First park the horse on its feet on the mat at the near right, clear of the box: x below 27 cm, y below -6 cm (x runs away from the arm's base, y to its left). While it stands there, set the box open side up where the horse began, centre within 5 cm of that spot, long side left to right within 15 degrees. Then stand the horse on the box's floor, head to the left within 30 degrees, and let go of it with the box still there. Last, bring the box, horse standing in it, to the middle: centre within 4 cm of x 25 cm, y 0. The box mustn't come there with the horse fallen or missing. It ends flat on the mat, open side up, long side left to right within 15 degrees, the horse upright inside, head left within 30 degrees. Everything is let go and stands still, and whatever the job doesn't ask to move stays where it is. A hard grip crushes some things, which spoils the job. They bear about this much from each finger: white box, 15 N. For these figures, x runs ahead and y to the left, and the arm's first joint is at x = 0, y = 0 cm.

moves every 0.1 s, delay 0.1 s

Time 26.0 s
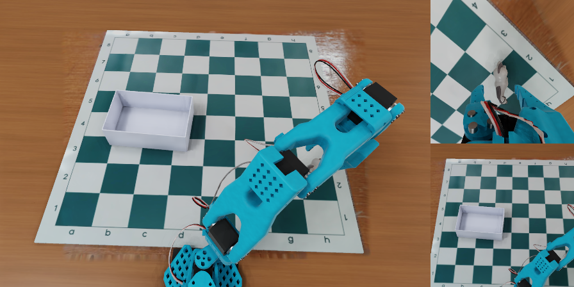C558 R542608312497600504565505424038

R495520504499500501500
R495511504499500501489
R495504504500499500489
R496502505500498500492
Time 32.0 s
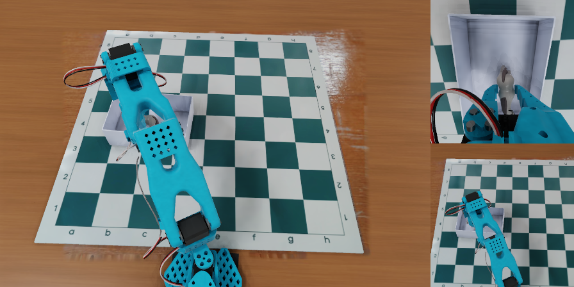C558 R468614337500600503493503400022

R500502500500500500496
R500503500499500500495
R500501501500500500495
hold
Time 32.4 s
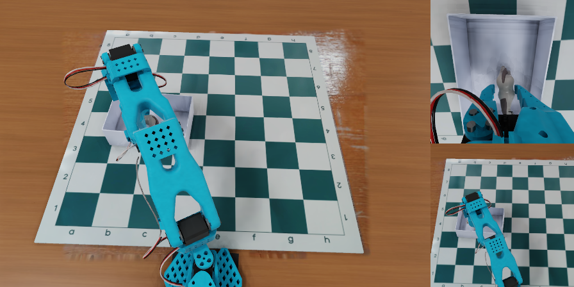C558 R468614337500600503493503400024

hold
hold
hold
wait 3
R500499497500500500513
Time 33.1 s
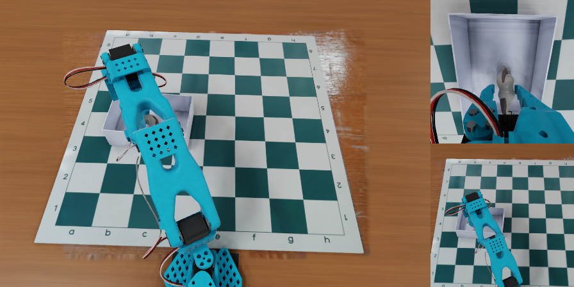C558 R468614337500600503493503400024

R499496494501500500513
R499489494500500500509
R500484496
R502479498501494500495
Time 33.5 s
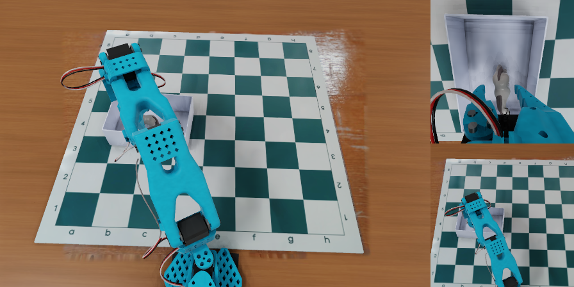C558 R468612335500600503493503400036

R502477499504488501495
R511481500504484501495
R519484499502483499495
R521493499499484498495
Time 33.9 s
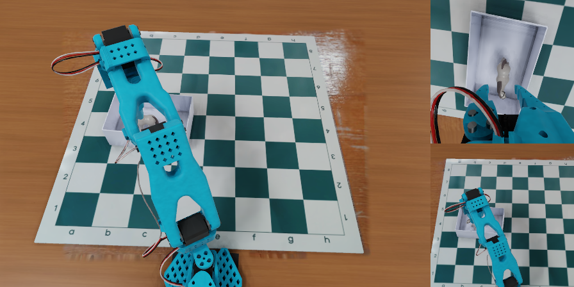C558 R470603335497600509512509401031

R516497499499483498495
R514500498497482498500
R513500499498482498500
R512500499498482498500
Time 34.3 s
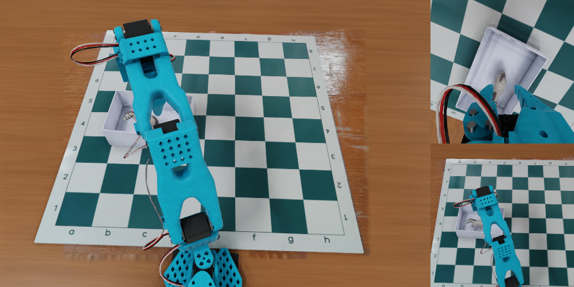C558 R476602336498600508542508409026

R512501499498482498500
R512501498498482498500
R513500498498483498500
R512500498498482499500
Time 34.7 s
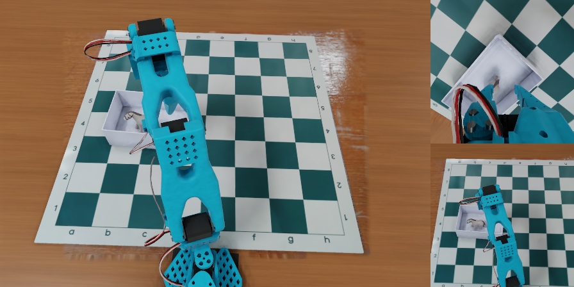C558 R479602336499600507562506422026

R512501498498482499500
R511503498497483499500
R510503498497486499500
R508503498497489499500
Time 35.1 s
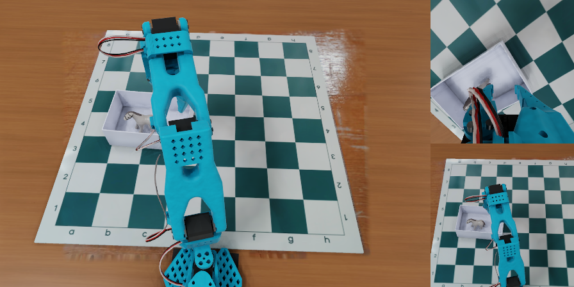C558 R483602336499600506581504441026

R508504498497488499500
R509505498496486499500
R508505498497489499500
R505503498498495500500
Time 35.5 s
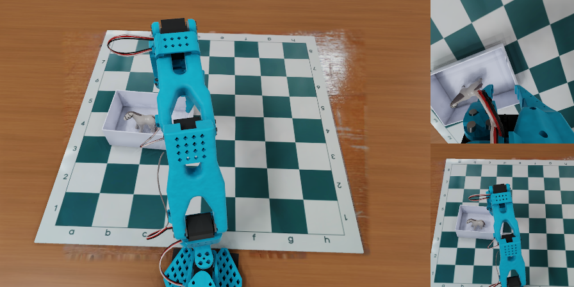C558 R485603336499600504590502457026

R503502499
R503502498
R503501499
R503501498
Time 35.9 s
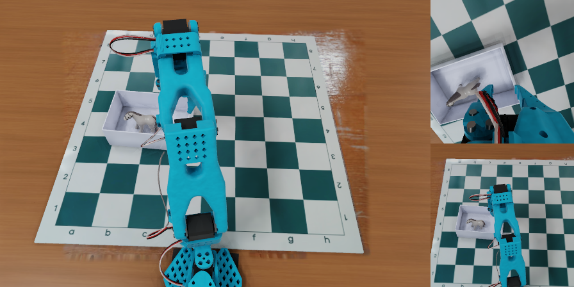C558 R485604335499600503591502459026

R503501499
hold
hold
hold
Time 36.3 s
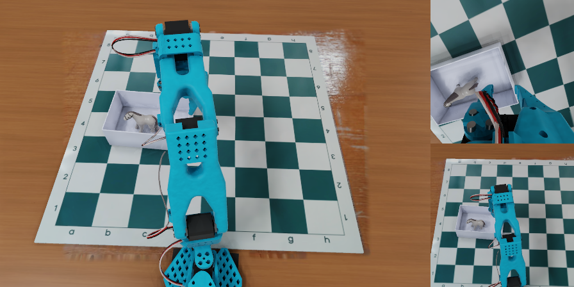C558 R486604335500600501591501459026

hold
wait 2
R502501501499492500500
R504501502500484500500
R503504502500482500500
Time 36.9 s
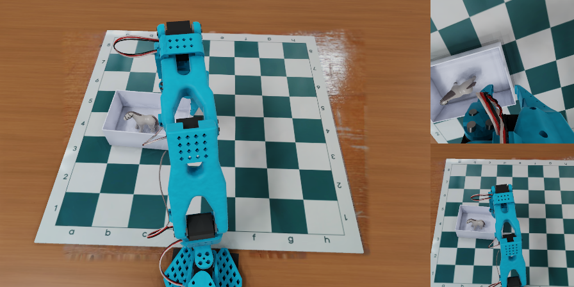C558 R486605335500600501595501467026

R501507501500482500500
R500510501500487500500
R500512501500491500500
R498517501500495500495
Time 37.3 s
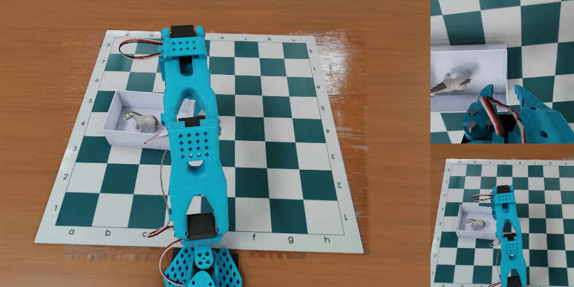C558 R487607335500600500599500490026

R496520501500499500495
R496514499500501500493
R494506499500500500493
R491501501500500500493
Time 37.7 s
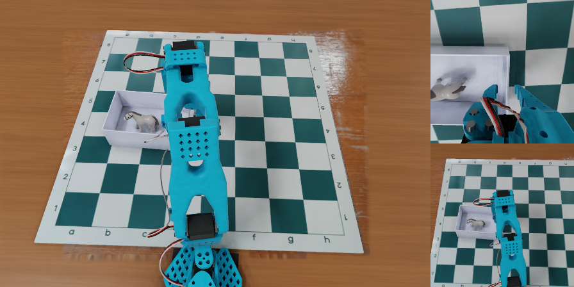C558 R487613335500600500600500492019

R492500501500500500493
R495499502501500500494
R497499501501500500495
R497499501501500500495
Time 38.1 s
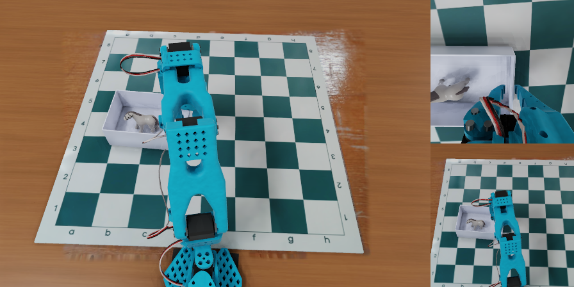C558 R486614335500600500600500492010

R497499501501500500495
R497499501500500500495
R498499500
R498499500
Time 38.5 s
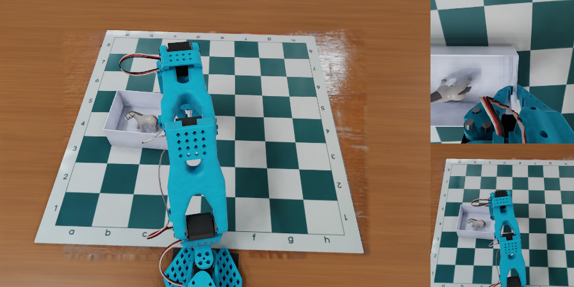C558 R485614335500600500600500491002

hold
hold
R500496500500500500507
R500493500
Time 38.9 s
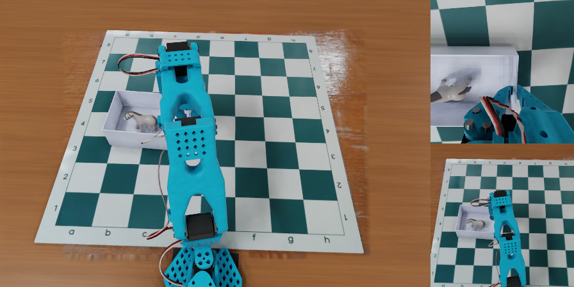C558 R485614335500600499600500492002

R502492500
R503492500
R505492501
R506491502
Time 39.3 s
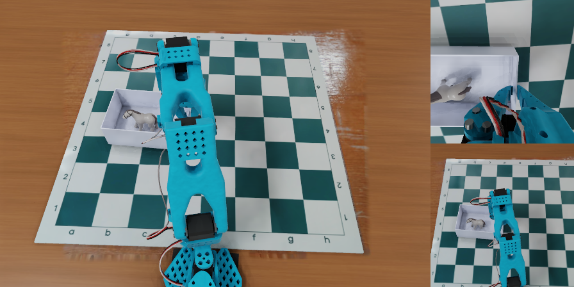C558 R485611335500600498600500492002

R504495501
R504498501
R503500500
R503500500
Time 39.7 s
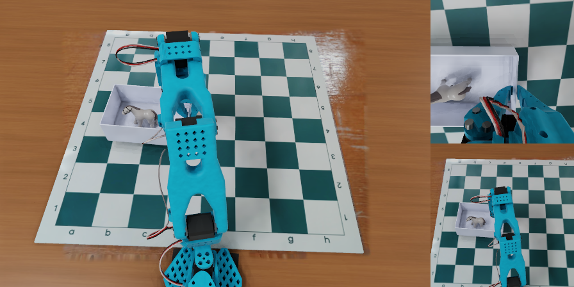C558 R485609335500600499600500492002

R503500500
R503500500
R502500500
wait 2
R507499501
R512499502502500501500
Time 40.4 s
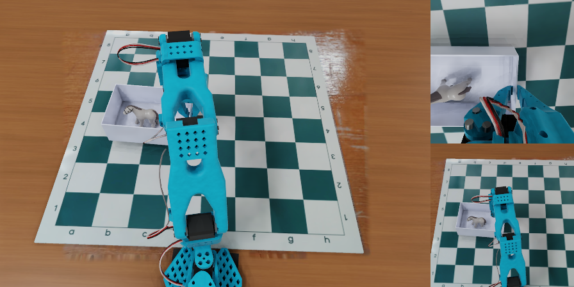C558 R486609335500600499600500492002

R519500501
R522500499
R527501499
R529500499
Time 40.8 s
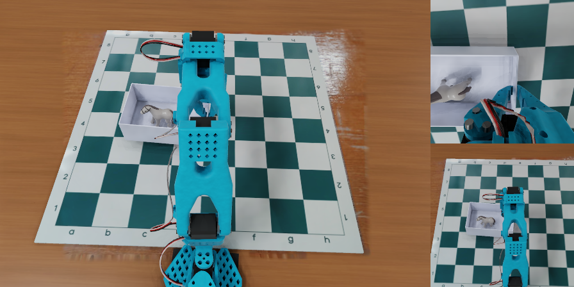C558 R495609335499600499600501492002

R526501498500500501500
R522501498
R516501499
R513501500
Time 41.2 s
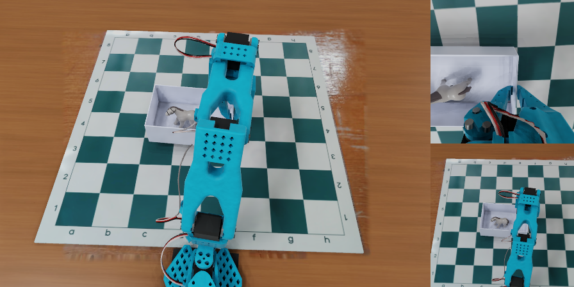C558 R505609335498600500600502493002

R510501500500499500500
R511501499
R511501499
R511502499499499500500
